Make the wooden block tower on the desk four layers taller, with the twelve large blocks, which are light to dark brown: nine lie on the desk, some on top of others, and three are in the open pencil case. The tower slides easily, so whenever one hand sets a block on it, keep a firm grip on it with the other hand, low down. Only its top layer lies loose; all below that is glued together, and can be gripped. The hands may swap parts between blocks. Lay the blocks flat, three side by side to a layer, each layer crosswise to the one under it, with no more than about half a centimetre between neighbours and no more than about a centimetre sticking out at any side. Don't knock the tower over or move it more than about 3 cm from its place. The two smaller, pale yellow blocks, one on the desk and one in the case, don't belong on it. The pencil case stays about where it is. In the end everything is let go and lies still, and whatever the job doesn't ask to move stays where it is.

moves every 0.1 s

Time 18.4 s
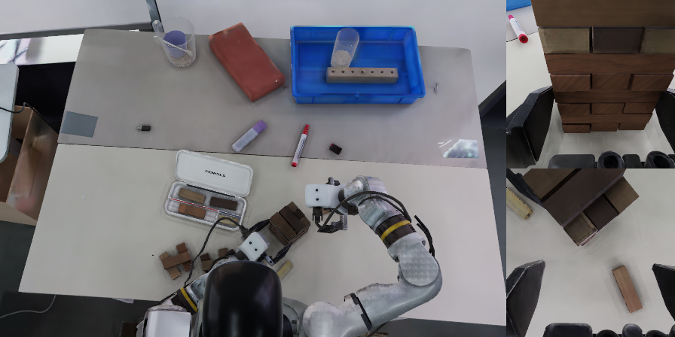C568 R536745317462592502508501600080e568689274 L515762311575522562563500423071e444748254

R524515508498539499500
R524515508498540499500
R523516509497540498500
R523517510497540498500
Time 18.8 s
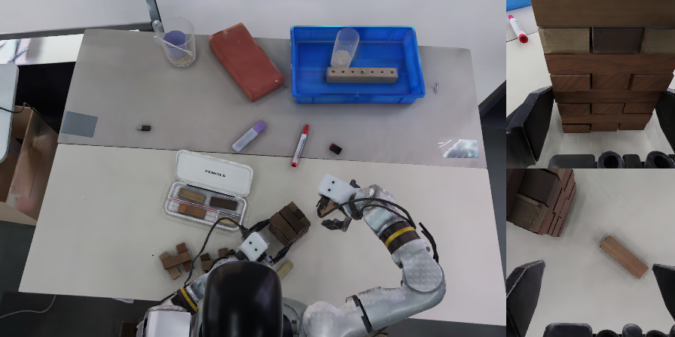C568 R544750321468593518553502585080e569689272 L515762311575522562563500423071e444748254

R520517511497538498500
R518517512497538497500
R511519510497535497500
R507520507497533498500e497515511
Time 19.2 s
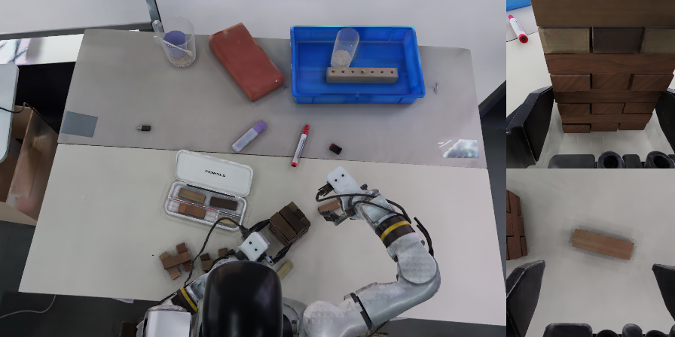C568 R548756325482595527584501554080e568691276 L515762311575522562563500423071e444748254

R504513503498521499500e499512506
R502504502499510499500
R502497504
R502500502
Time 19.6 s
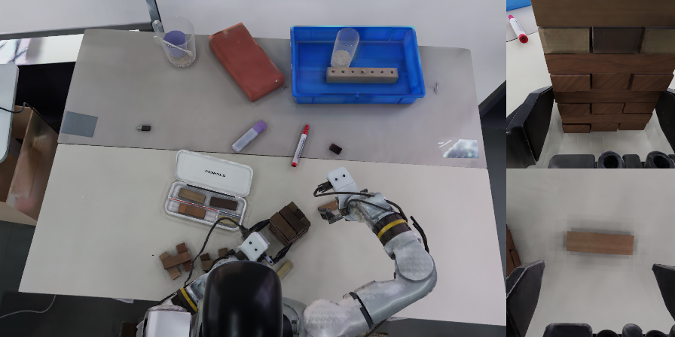C568 R548759325486595527590501543080e568694277 L515762311575522562563500423071e444748254

R502499502
R502499502
R502500501
hold
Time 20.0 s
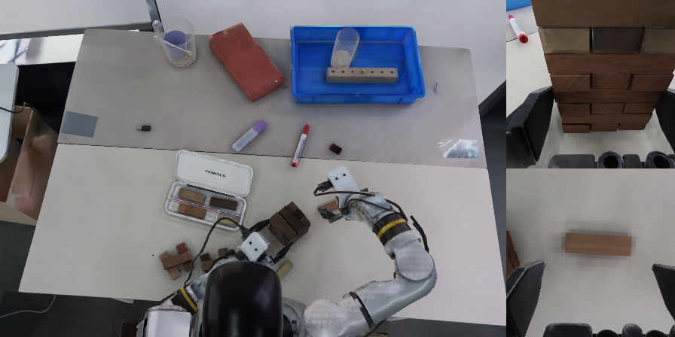C568 R548758325486595527590501543080e568694277 L515762311575522562563500423071e444748254

hold
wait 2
R502508503500502500500
R503516507500503500500
R502523509501504500500
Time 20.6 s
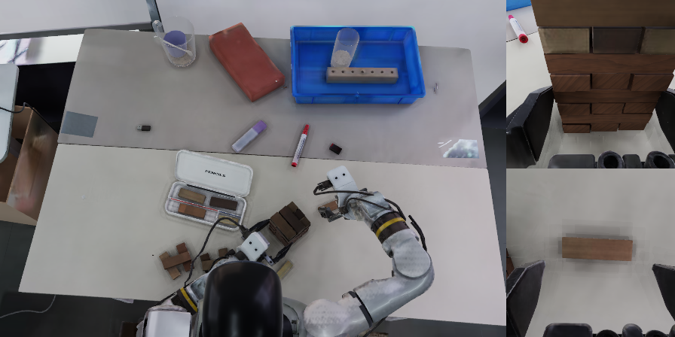C568 R548762327486595528591501541080e567696279 L515762311575522562563500423071e444748254

R502526509501503500500
R501522506
R500517505
R500510503
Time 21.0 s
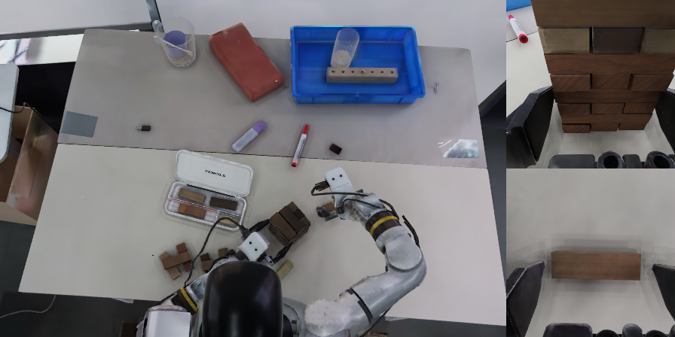C568 R548769329486595528592502539080e566700281 L515762311575522562563500423071e444748254

R500507501
R501504500
R501504498
R501503499499500499477
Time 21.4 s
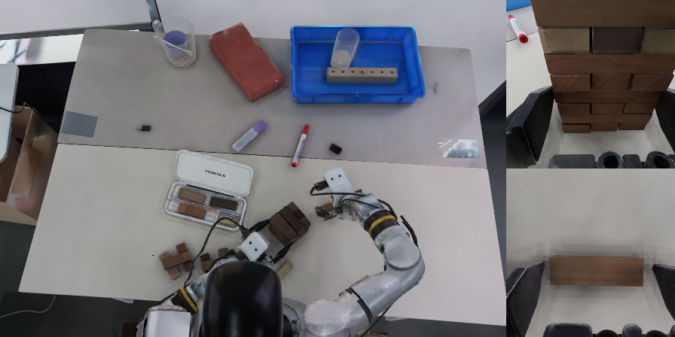C568 R548770329486595529592501539080e566700282 L515762311575522562563500423071e444748254

R501502498499500499477
R500502498499500499487
R500502497499500499491
R499495496499500499491
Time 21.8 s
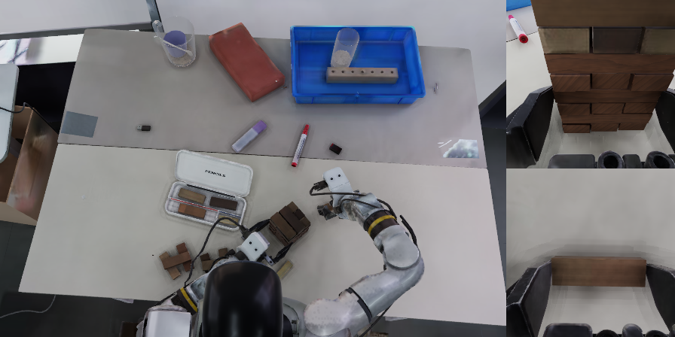C568 R548770330487595529592500539067e565700282 L515762311575522562563500423071e444748254

R498489495499499499491
R494478495499489500490
R490471497499479501490e502489495
R490471498499470500490e501489497
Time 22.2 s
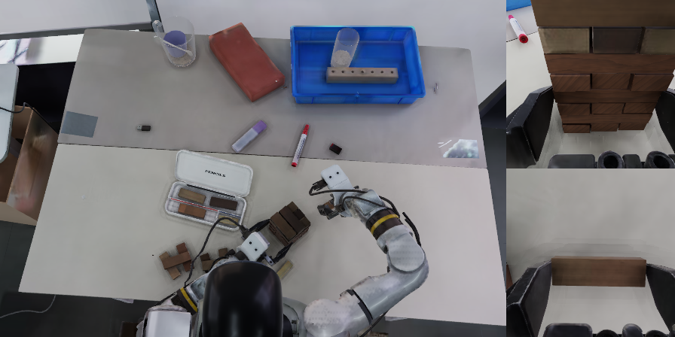C568 R546762328482595526585502552067e566697281 L515762311575522562563500423071e444748254

R491474498499468498490
R489475500501466498490
R489478499500465498490
R488480497500464499490
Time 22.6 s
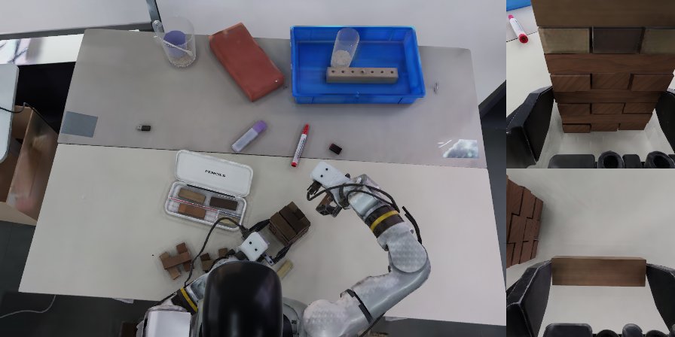C568 R541753328474595517557501582067e565693281 L515762311575522562563500423071e444748254

R489480498500463498490
R488482497500463499490
R488482497500463498490
R487484496500463499490
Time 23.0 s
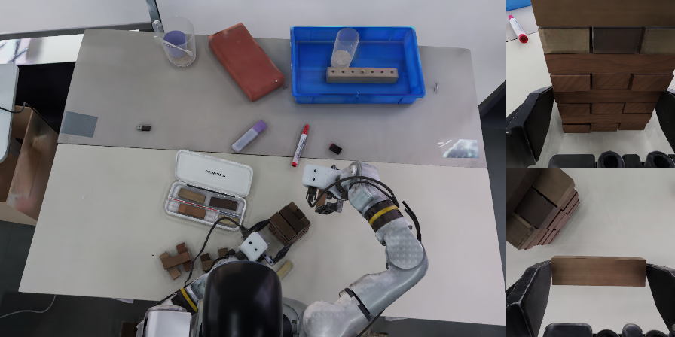C568 R537747327469595503517502599067e564692283 L515762311575522562563500423071e444748254

R486484495501463499490
R487487493501463499490
R486488492501463499490
R484490491501463500490
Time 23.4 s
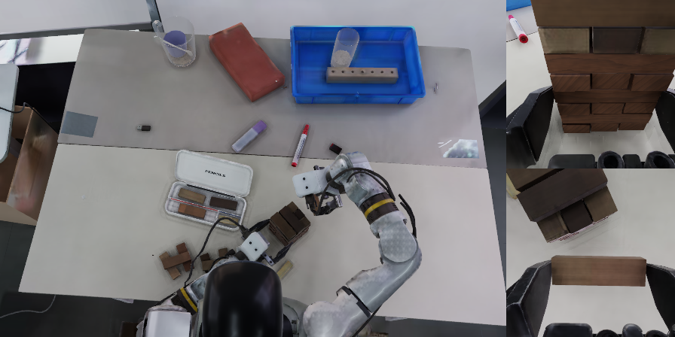C568 R532743324472595489472503596067e561692286 L515762311575522562563500423071e444748254

R483491489501463500490
R484497488501468500490
R484501487502472500490
R490501492501483501490
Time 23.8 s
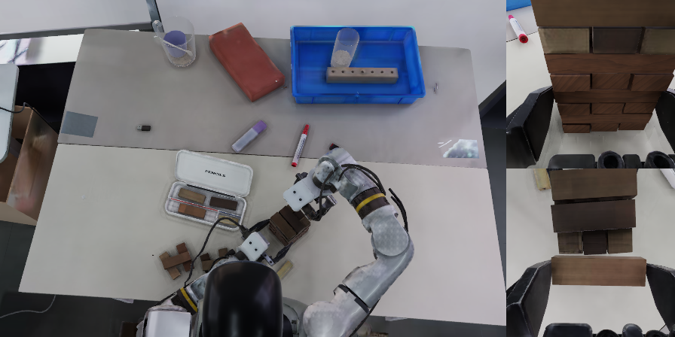C568 R527743320477595481440502580067e559693288 L515762311575522562563500423071e444748254

R495500495500491501490
R498500498
hold
hold
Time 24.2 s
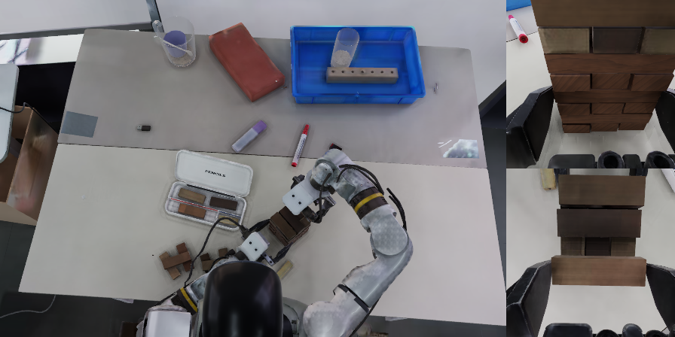C568 R526743319478595480436502577067e558693289 L515762311575522562563500423071e444748254

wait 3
R497503498
R495506497
R494509496
R495511496
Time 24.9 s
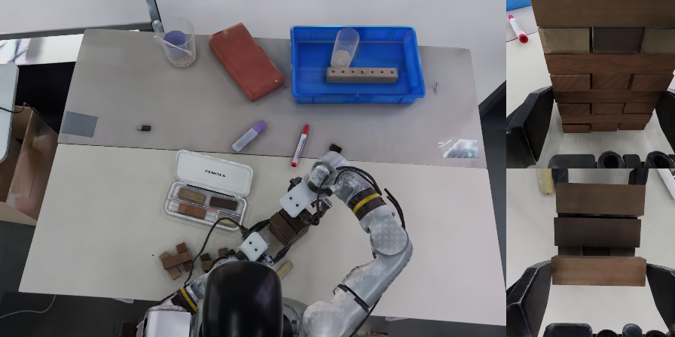C568 R524745318477595479435501576067e558693289 L515762311575522562563500423071e444748254

R497510496
R498508497
R499505499e497494501
R500504499e497493502
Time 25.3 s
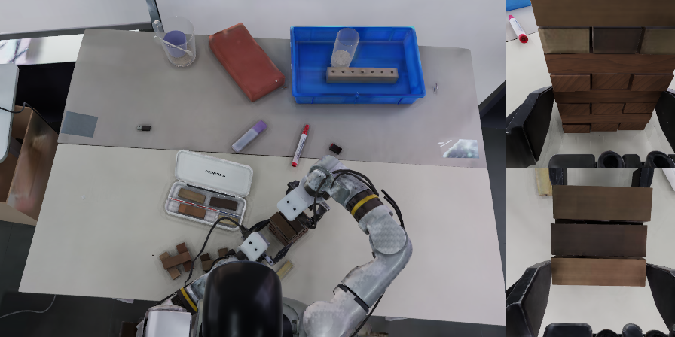C568 R524747317478595480435501576067e558693289 L515762311575522562563500423071e444748254

hold
hold
hold
hold
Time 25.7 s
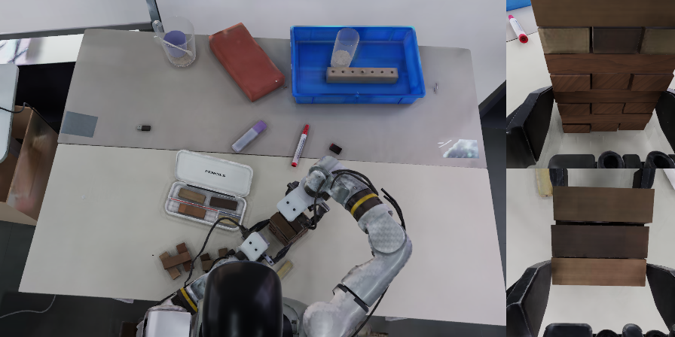C568 R523748317478595479436502576067e558692289 L515762311575522562563500423071e444748254

R500500500500500500515
R500500500500500500515
R500499500500499500510
hold
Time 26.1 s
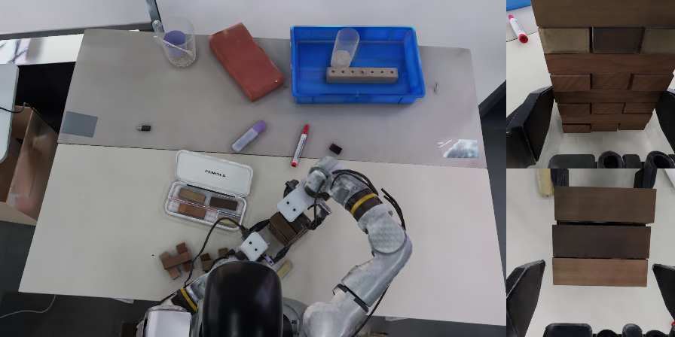C568 R524748317478595479435502576080e558692289 L515762311575522562563500423071e444748254

R501490503
R503482505500501500500
R506480504497511507500 L500500500500500500514
R508483501493521514500e511494488 L500500500500500500511
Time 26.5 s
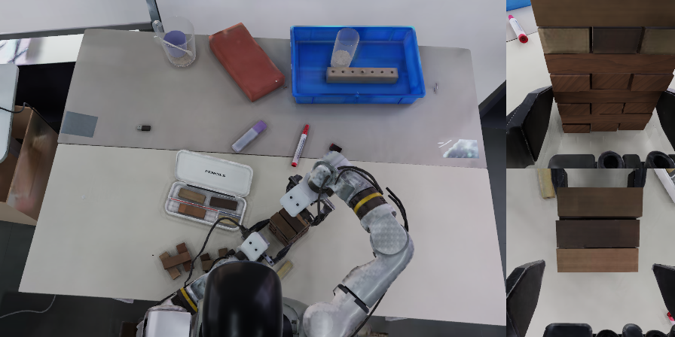C568 R525743318473594479441501580080e559691287 L515762311575522562563500423076e444748254

R509492497492529519500e518498481 L500498500500500500509
R508500493492531521500 L500497500
R506506489494531523500 L494494496
R504509488496531523500 L487491491
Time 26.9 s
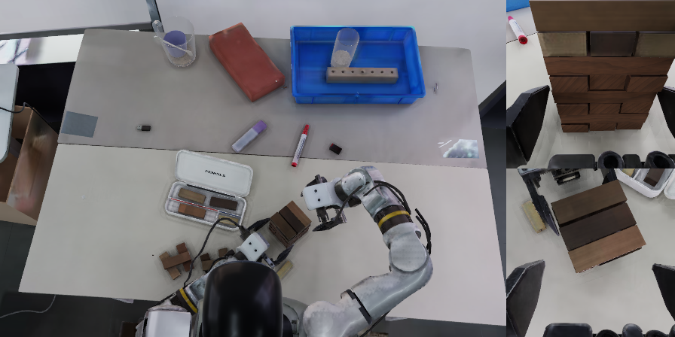C568 R529743316443582489476497597080e566691279 L514762310576523561563500422080e443747253

R503509487499531524500 L481490486497504504500
R502510487501530524500 L480490485494509507500
R501510486503530524500 L482495487491515513500
R501511487505530523500 L485500490489519516500
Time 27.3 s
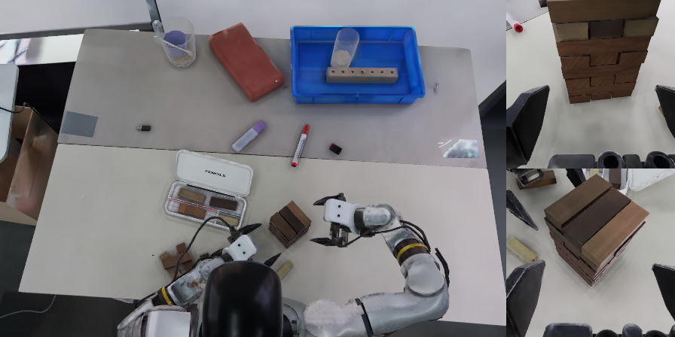C568 R532747312426566513513495599080e572693268 L508760305579533553555501417080e435744253

R501511486507529523500 L486503492489521520500
R502511486508528522500 L485506492489522522500
R503509486508527521500 L485505494490523523500
R502509486508525519500 L483504497491524524500
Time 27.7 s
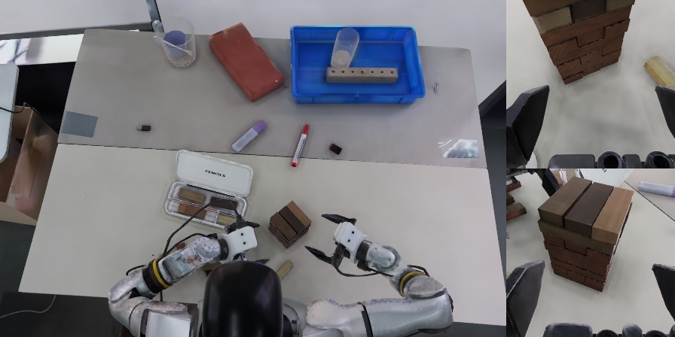C568 R532752307423540549553497585080e574699263 L503760303577560521524504403080e431735271

R499510484508521516500 L482504499493524525500
R498510483508520514500 L479506500495524525500
R495510484508518513500 L479505502497524524500
R492509485508516512500 L478504506500525524500
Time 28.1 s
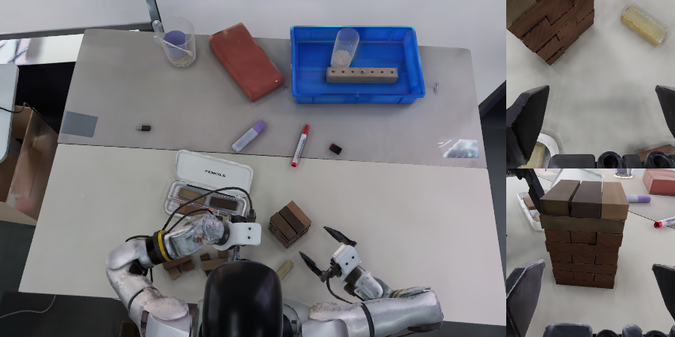C568 R531756304434521572574500568080e574710263 L497761301558581494489501401080e432723285

R494506487505509507500e498524486 L478502509504526523500
R495503488503503503500e500511487 L477501511506527522500
R498501492 L476500513509528520500
R497503493 L477499515510529518500
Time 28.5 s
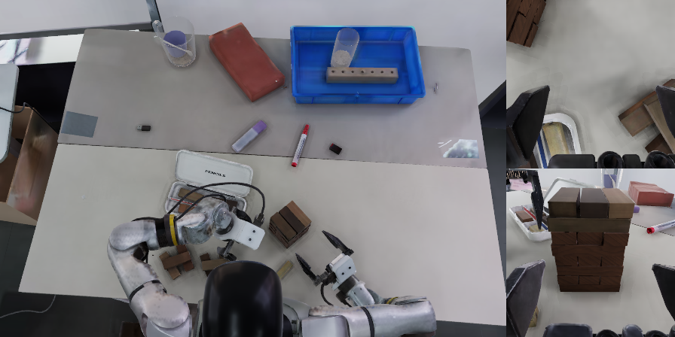C568 R530756302438513577578500563080e573716260 L489762302530594483453499412080e435712293

R498505492497498499500 L477497516511530515500
R498505491496498499500 L478496519513530513500
R498505491496498499500 L478494520513531510500
R499505491497499500500 L479492523514531509500
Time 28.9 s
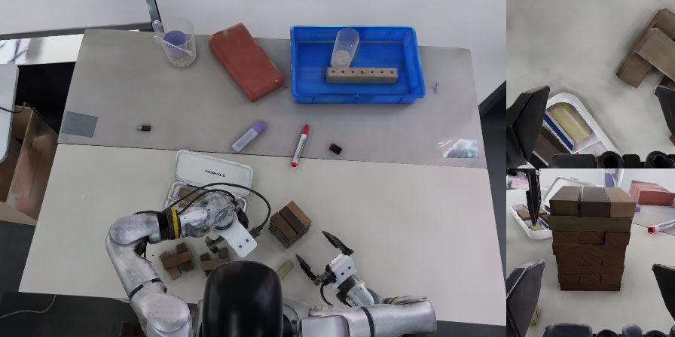C568 R530757302438514577578500563080e573715260 L482762305509599486423498436080e436706294

R499504492 L478491524513531506500
R499502494 L478491525512530504500
R499500498 L478491526510529502500
L478490526510528501500e495484497
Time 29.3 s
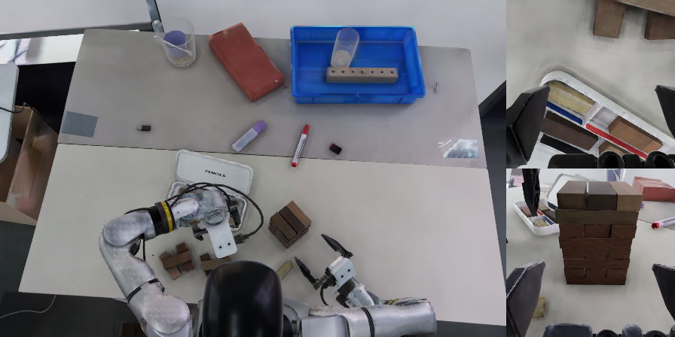C568 R530757300437515576577500564080e573716259 L474761310500600494405498469080e434703294

L486491521507517500500e498487498
L494493514505507499500
L500495509503500499500
L501494510503498498500
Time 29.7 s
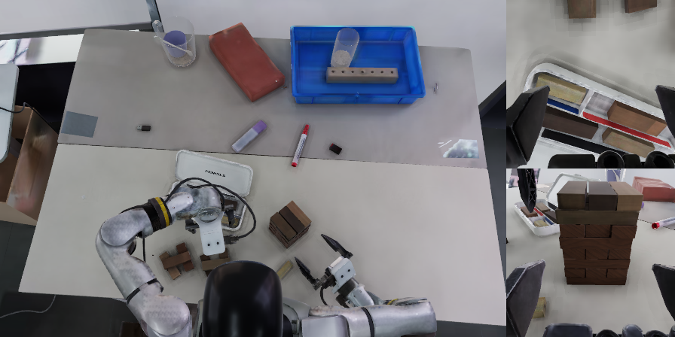C568 R529757300437515576577501564080e573716259 L471760312499600496402498481080e433701293

L501494510503498499500
L501493510503498499500
L502494509503498499500
L502495506502499499500
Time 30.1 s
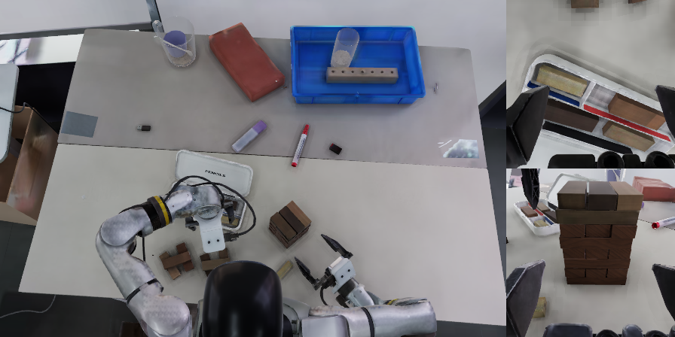C568 R529757300437515576577501564080e573716259 L471759314499600498402499480080e433701293

L501497503
L501498501
hold
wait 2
L492499506501508500500
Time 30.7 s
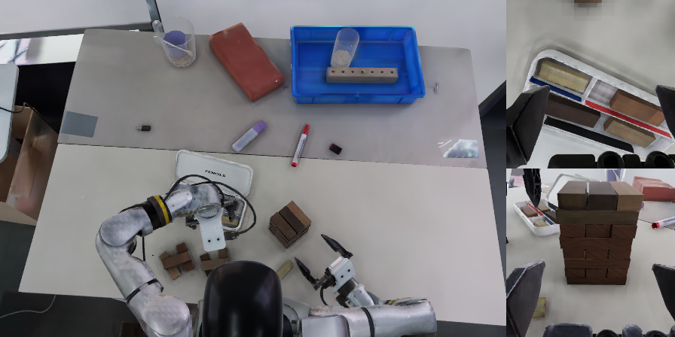C568 R529757300437515576577501564080e573716259 L471759315500600499402499480080e433700293

L483498512502517500500
L476497517502522500500
L474497517501523500500
L475497517499522501500
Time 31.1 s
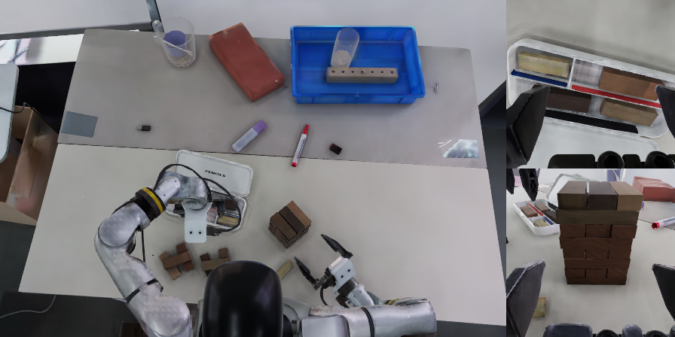C568 R529757300437515576577501564080e573716259 L464758321501600501400501504080e434700293

L477497517498521501500
L479501513498517501500
L479506508498514502500
L485506503498508502500
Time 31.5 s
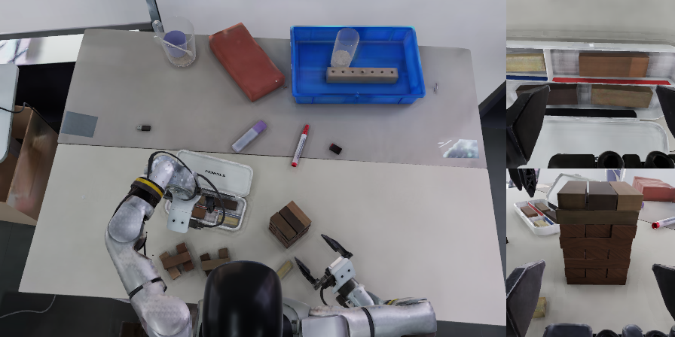C568 R529757300437515576577501564080e573716259 L459758325501600499403501525080e437701296

L490504500499504502500
L495502499
L497503498
L497503498
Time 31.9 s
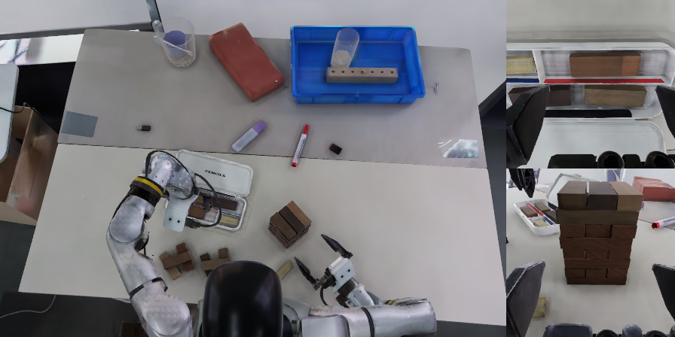C568 R529757300437515576577501564080e573716259 L457758326500600500404501526080e438701296

L498502498
L498502498
L498501499
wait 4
R499502502 L501507502499499500500
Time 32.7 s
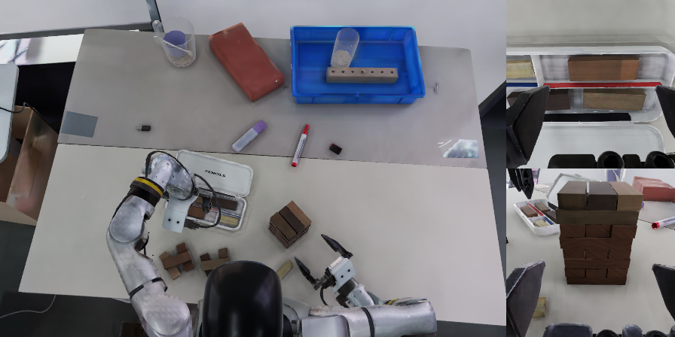C568 R529757300437515576577501564080e573716259 L457759325500600498404500527080e438702296

R497505504 L502513505499498500500
R495508508 L500521506
R494510512 L498524505501497500500
R494508512 L497521503
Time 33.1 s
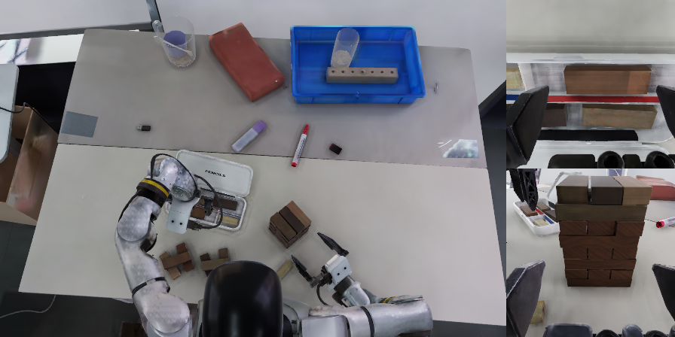C568 R527759302436515576577501564080e572718260 L457766326500600497403501525080e440706297

R495507510 L499516503
R497504508 L500510502
R497503506 L501506501e500496501
R496503507 L501503501e500494501
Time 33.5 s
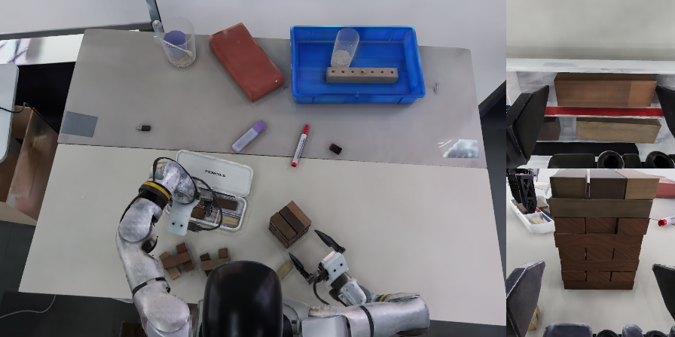C568 R526761304437515576577501564080e571719261 L456770326500600498403500524080e440708297

R494503509
R493503512 L502501499500500499476
R493504513 L502499500500500499476
R493504512 L503500500500500499487
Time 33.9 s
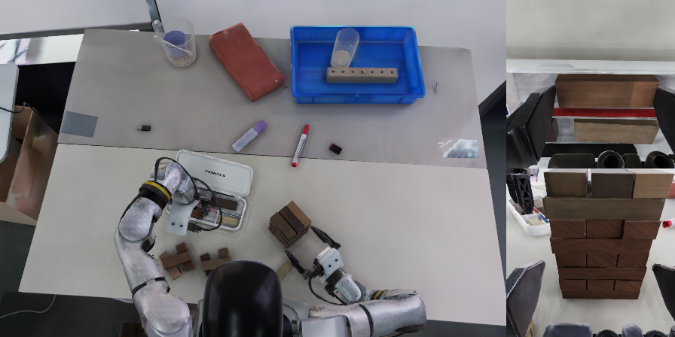C568 R524762307436515576577501564080e570721263 L456770326499600498403499524069e440706297

R493503512 L502500500500500500488
R495502509 L501493499500500500488
R496501507 L500485498500500499488
R497500505 L501476497
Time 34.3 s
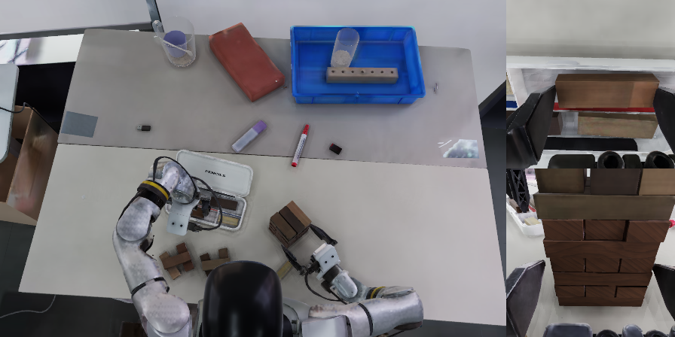C568 R522763309437516576577501564080e570722264 L456767326500600498403501523069e440705297

R498499505 L503472496500499500490e496479498
R498499504 L514471495499497500490e500477500
R498499504 L520473493498495501490
R498499503500500500477 L531472490497492500490
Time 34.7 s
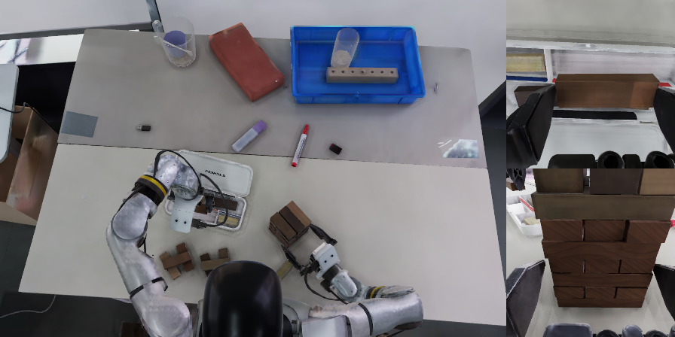C568 R522763309437516576577501564075e569722265 L461757325499600499402499521069e440697297

R499498503500500500477 L539469489498490500490
R499499502500500500487 L547470487497487499490
R499499501500500500488 L550474485497484499490
R499499501500500501488 L551478486497481499490
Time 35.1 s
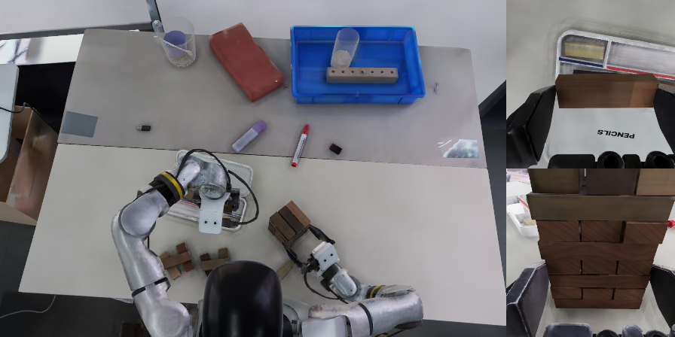C568 R522763310437516576577501564070e569722265 L478746321500600497400500507069e445689298

R499499501500500501488 L551480488498479500490
L552483490498477500490
L552484491499475500490
L552486492500473499490
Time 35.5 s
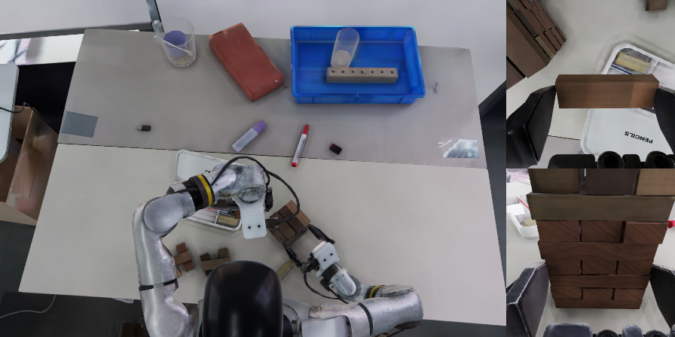C568 R522763310437516576577501564070e569722265 L496741316499600496402498482069e457685299

L552488493500471499490
L549491497500469499490
L547493500501467498490
L538497497501471498490
